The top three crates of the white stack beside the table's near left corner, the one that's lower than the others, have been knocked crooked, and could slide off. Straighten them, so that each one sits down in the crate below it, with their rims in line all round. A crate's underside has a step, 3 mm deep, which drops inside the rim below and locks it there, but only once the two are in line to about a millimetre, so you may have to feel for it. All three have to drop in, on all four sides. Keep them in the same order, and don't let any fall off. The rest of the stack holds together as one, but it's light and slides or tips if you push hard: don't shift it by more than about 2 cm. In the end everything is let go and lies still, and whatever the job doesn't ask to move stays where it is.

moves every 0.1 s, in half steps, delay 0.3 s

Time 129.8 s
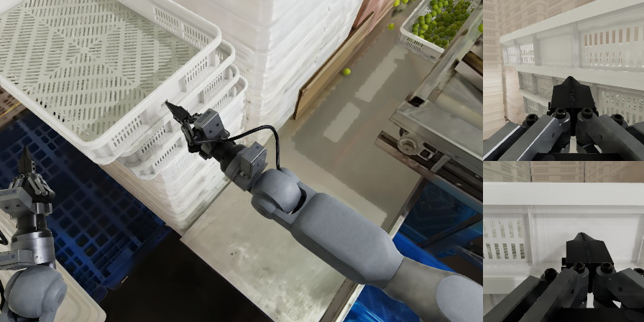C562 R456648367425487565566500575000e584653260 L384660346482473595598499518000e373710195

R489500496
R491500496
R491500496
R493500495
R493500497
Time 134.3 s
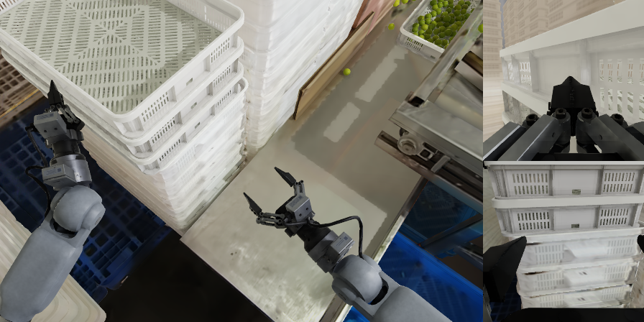C562 R507683339436497577577500564097e615666215 L392653384475470592597499526000e366707247

L503504504
L503504504
L505504503
L511506512
L516506517
L513508516
L513508514
L513508514
L513508514
L511508512
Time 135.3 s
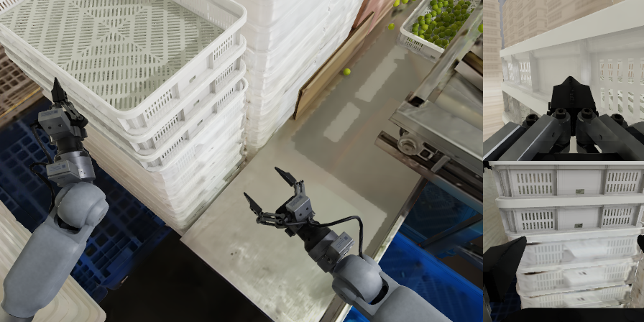C562 R507683339436497577577500564097e615666215 L394653387475469592596499526000e367707249

L511510512
L512512512
L512512508
L507510505
L509506504
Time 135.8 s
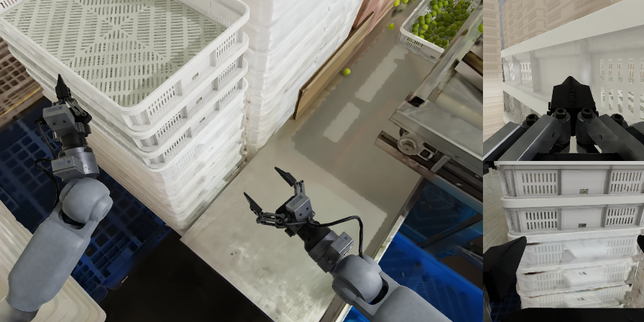C562 R507683339436497577577500564097e615666215 L396653389475469592596499526000e368707252

L509506504
L509506504
L509508504
L509508504
L509508504
L503510485
L499510465
L491508445
L485504434
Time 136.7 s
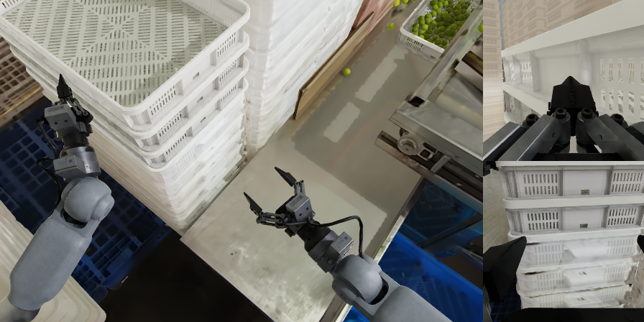C562 R507683339436497577577500564097e615666215 L396654388475470592597499526000e368708250

L492504457
L495504462502500500540
L490506457502498500540
L490508457500500498540
L493502475500500498540
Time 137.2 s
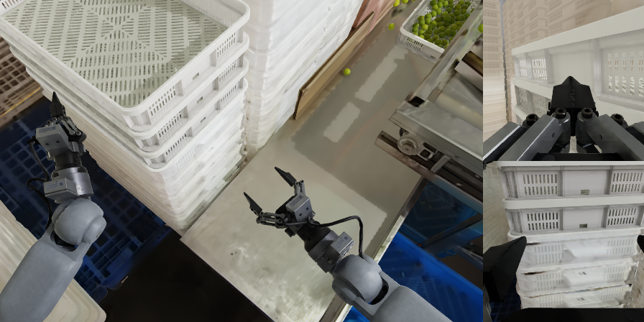C562 R507683339436497577577500564097e615666215 L393655376475469592597500526008e365708239

L496502480500500500540
L493504477500500500540
L493504477500500498530
L497502482500500500516
L497504484500500500506
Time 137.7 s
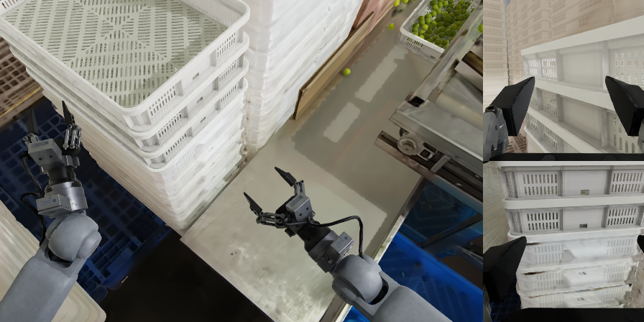C562 R507683339436497577577500564097e615666215 L391657369475469592596499526081e365709231

L495504485
L495502485
L495502487
L498504490
L499502496
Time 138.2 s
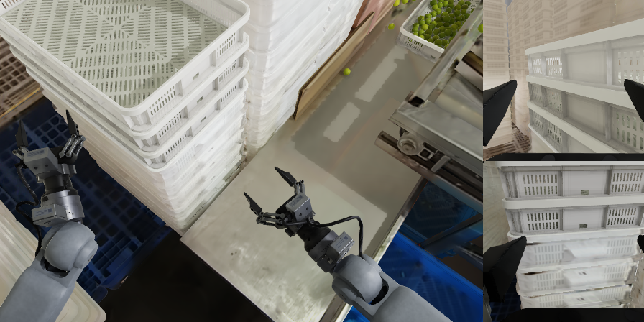C562 R507683339436497577577500564097e615666215 L390657364475469592596499526097e365709226

hold
hold
hold
hold
hold
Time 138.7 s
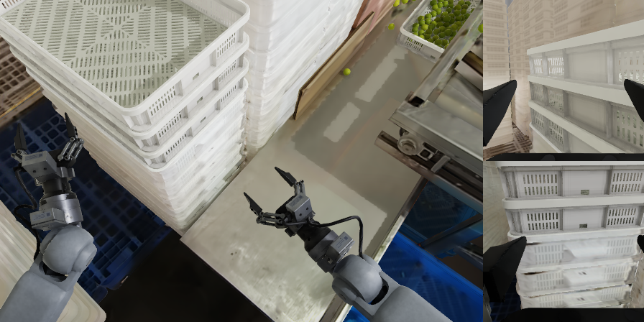C562 R507683339436497577577500564097e615666215 L390657363475469592596499526097e365709224

hold
hold
hold
hold
hold
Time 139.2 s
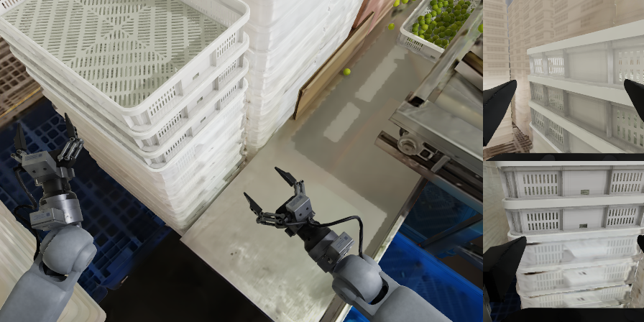C562 R507683339436497577577500564097e615666215 L390657363475469592596499526097e365709224

hold
hold
hold
hold
hold
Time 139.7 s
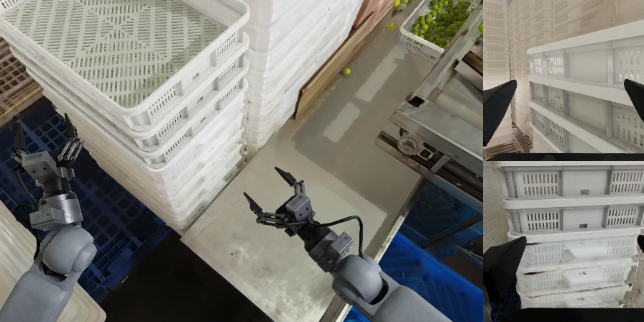C562 R507683339436497577577500564097e615666215 L390657363475469592596499526097e365709224

done
